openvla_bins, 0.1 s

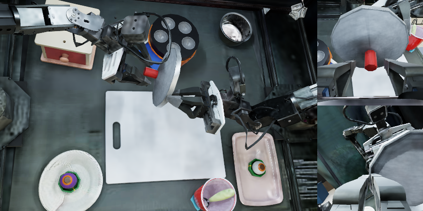R 28 -19 664, -93 -25 -28, -5 -65 76, 2. L -28 -80 705, 69 41 60, -12 88 -46, 48. Camera 854, 23 -31 -92

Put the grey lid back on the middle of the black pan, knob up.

128 128 128 128 128 128 0 128 128 128 128 128 128 165
